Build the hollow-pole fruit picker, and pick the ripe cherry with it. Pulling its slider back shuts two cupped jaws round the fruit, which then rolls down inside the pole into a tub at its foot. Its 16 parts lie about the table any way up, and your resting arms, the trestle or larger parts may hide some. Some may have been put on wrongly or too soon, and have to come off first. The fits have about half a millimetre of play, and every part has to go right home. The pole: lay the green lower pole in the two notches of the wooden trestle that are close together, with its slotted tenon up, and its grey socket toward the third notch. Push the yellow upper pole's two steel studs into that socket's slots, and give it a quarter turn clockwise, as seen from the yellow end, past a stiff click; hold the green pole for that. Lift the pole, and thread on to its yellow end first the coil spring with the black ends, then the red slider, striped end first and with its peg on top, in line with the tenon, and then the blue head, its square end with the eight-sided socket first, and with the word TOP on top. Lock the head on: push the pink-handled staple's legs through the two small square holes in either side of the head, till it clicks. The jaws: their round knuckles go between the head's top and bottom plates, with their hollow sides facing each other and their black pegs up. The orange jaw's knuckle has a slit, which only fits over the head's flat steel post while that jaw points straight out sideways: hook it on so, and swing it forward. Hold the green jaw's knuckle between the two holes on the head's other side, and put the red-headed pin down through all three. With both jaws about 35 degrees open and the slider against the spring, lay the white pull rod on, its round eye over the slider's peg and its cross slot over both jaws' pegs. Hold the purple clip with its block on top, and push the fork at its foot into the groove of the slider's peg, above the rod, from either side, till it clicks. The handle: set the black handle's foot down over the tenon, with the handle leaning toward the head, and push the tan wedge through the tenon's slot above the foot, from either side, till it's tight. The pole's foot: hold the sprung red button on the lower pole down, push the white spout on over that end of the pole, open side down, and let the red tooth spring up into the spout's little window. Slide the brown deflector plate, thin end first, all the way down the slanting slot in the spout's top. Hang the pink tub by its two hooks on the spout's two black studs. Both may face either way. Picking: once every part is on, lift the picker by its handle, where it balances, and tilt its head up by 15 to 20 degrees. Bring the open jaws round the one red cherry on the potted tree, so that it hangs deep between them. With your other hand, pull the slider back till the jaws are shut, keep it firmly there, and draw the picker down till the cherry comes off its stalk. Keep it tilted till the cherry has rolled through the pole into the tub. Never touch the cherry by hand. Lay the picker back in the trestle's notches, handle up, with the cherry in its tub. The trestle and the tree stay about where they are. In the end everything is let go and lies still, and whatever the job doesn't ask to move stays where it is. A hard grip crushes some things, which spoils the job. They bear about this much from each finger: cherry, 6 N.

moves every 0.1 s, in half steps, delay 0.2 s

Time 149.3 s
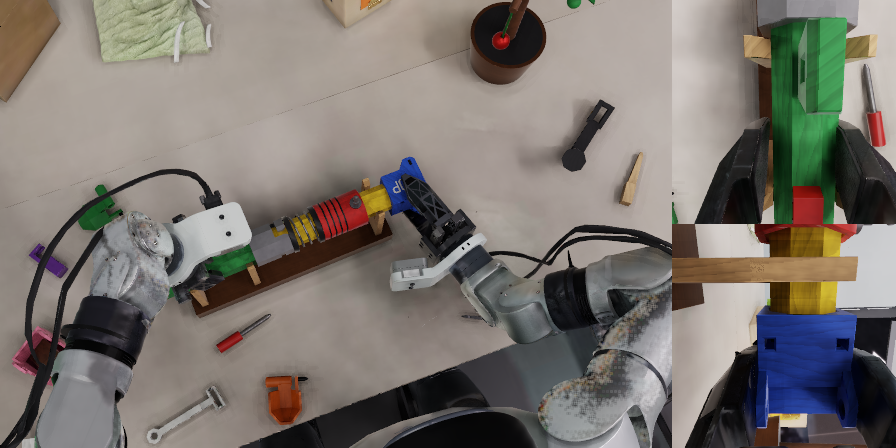C573 R515713329440499580501400500040e573679289 L462715305532594513538500407030e443660255

R487500494
R483500493
R482500490
R481500488
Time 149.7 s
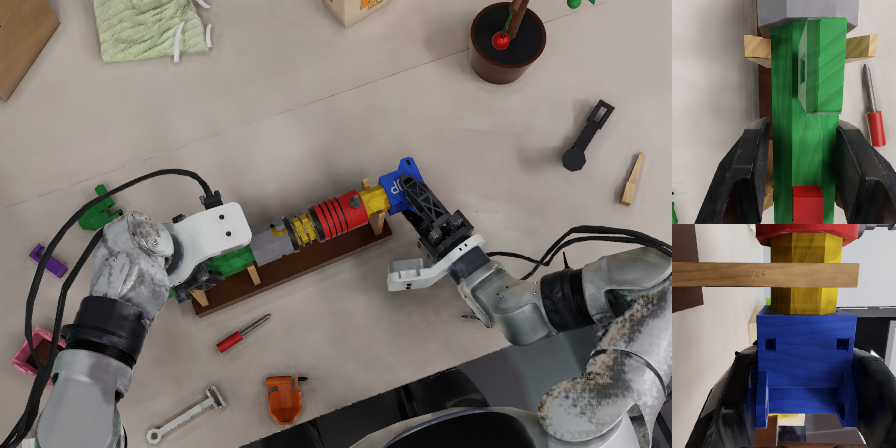C573 R515713330441499581500400499040e573679289 L462715305532594513538500407030e443660255

R481500488496496505500
R483500488496496505500
R481500488496494505500
R481500488496494505500
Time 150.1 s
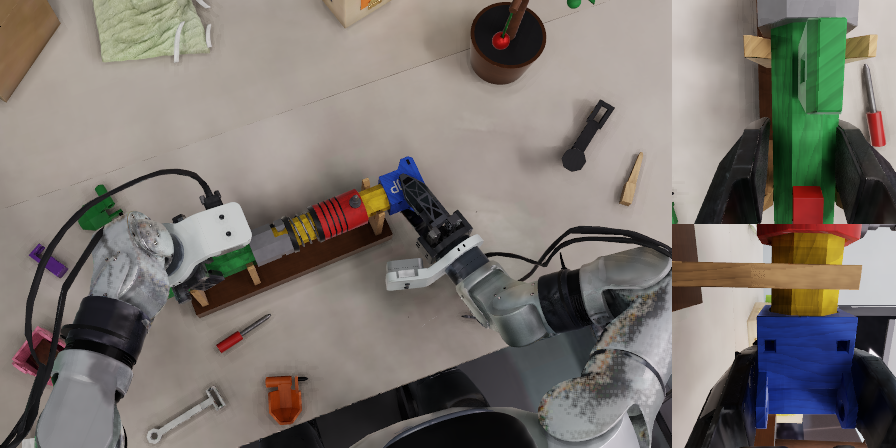C573 R515713330442499581499400499040e572680289 L462715305532594513538500407030e443660255

R483500488496494505500
R483500488496494505500
R483500488496494505500
R481500488496494505500
R496500486497498503520
R511500485500500500520
R526500479503502497512
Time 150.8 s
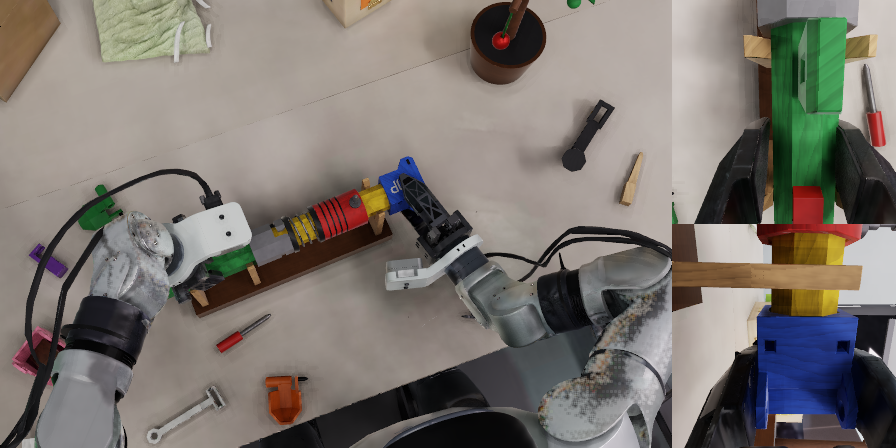C573 R514713328440500580501400500048e573680289 L462715305532594513538500407030e443660255

R529500476
R519500468
R509498478
R508500482
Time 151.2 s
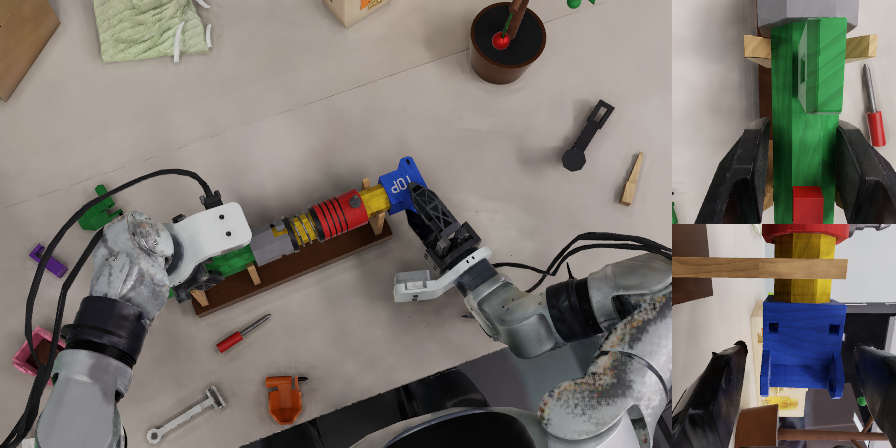C573 R518713325442500581500400499060e575679287 L462715305532594513538500407030e443660255

R508500482
R511502480
R510500482
R510500482
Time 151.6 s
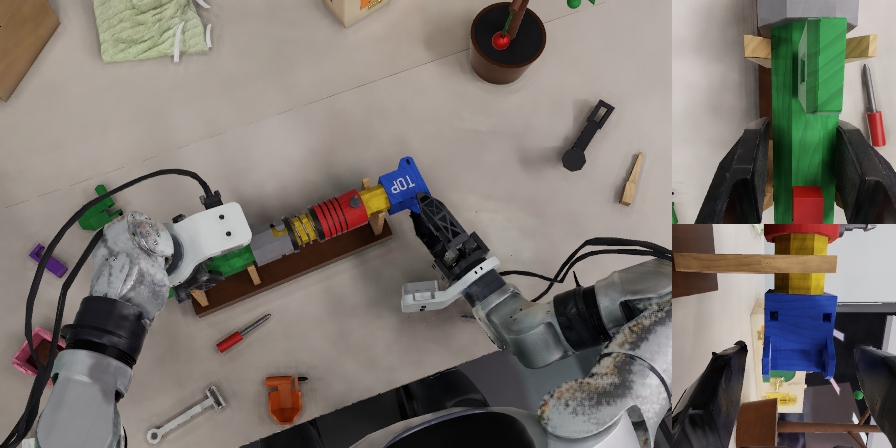C573 R520713322442499581500400499060e576679286 L462715305532594513538500407030e443660255

R510500482
R507502485
R503502490
R501502492
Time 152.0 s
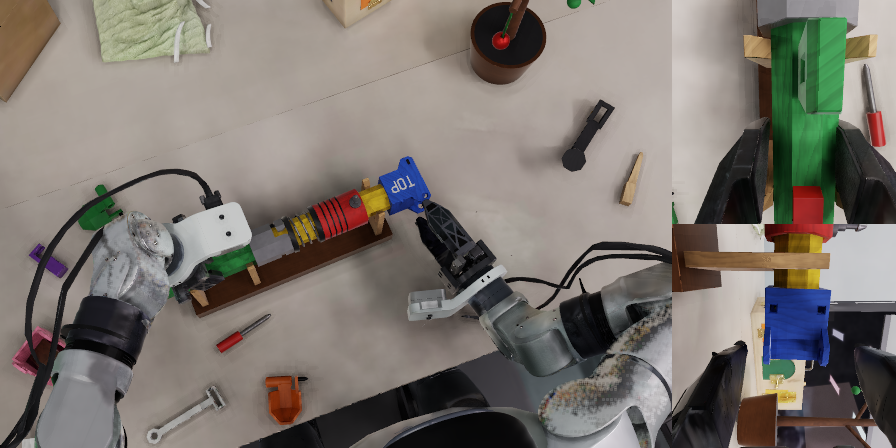C573 R522713320442499581500400499060e577679285 L462715305532594513538500407030e443660255

R500502494
R500502494
R501502496
R501502496
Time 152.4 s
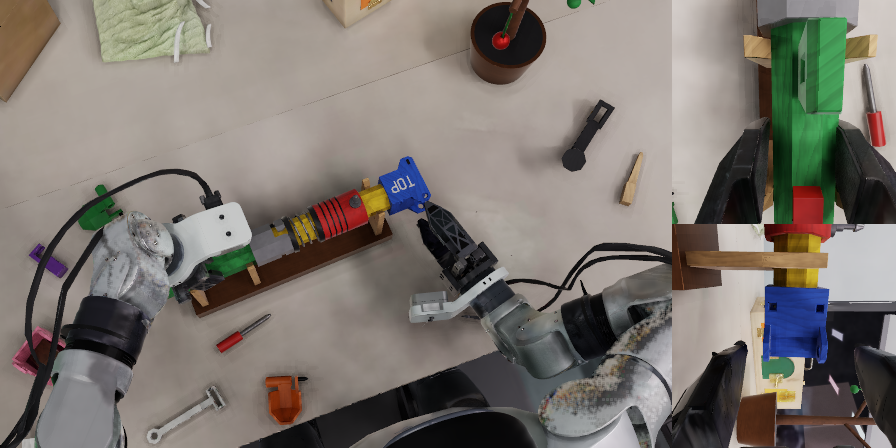C573 R522713320442499581500400499060e578679285 L462715305532594513538500407030e443660255

hold
hold
hold
hold
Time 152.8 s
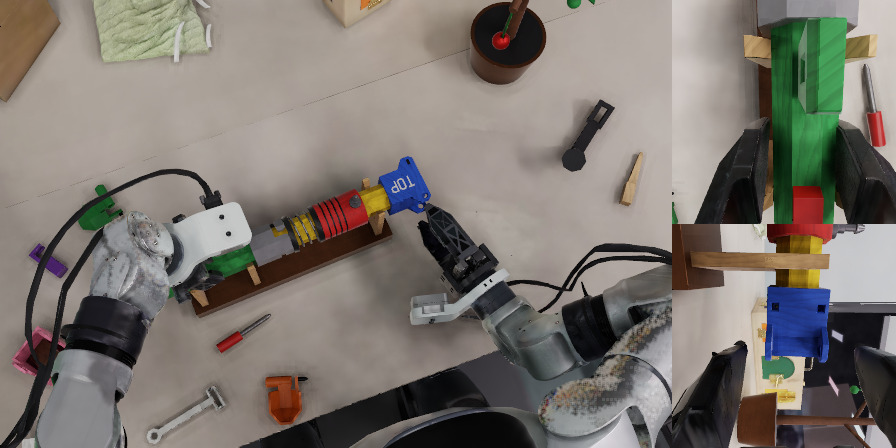C573 R522713319441499581499400499060e578679285 L462715305532594513538500407030e443660255

R512506489482502503478
R525510481467502504478
R534516473456502505488
R531520470451500507500
R527520469451500507500
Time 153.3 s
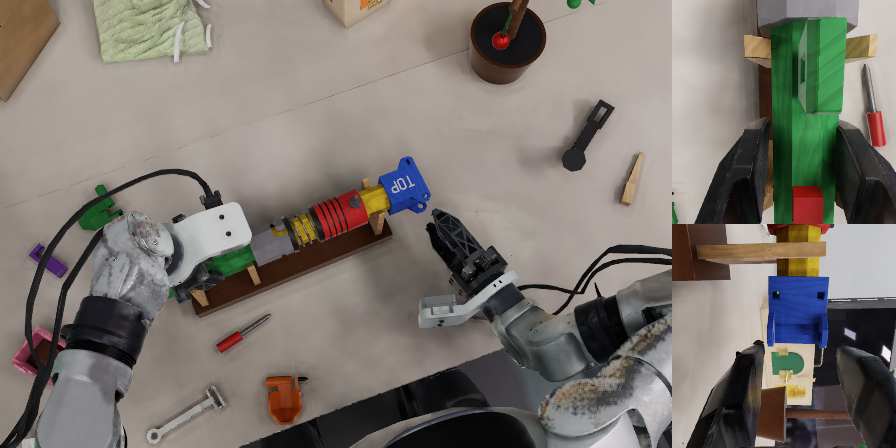C573 R526713317442509581501401512039e582674283 L462715305532594513538500407030e443660255

R528520467451500507500
R528520467451500509500
R530520466449500509500
R530520466449500509500
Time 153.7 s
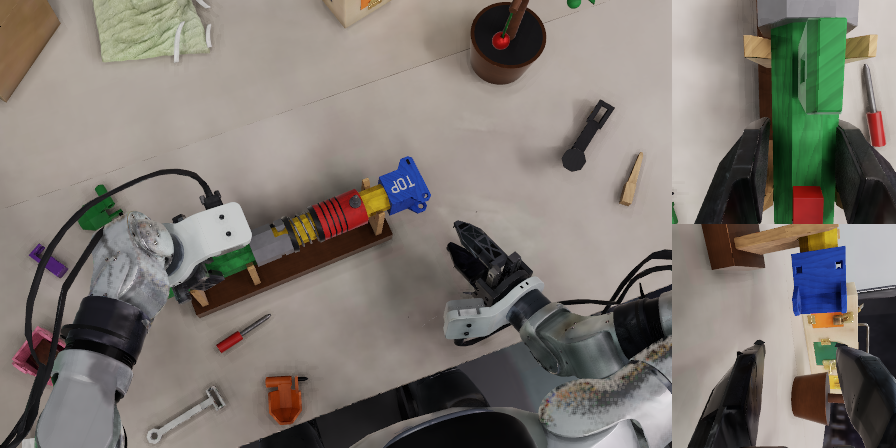C573 R532716313442528576504407537039e587665278 L462715305532594513538500407030e443660255

R530518466449500507500
R531520468451502507500
R533520469451502507500
R533520469451504507500
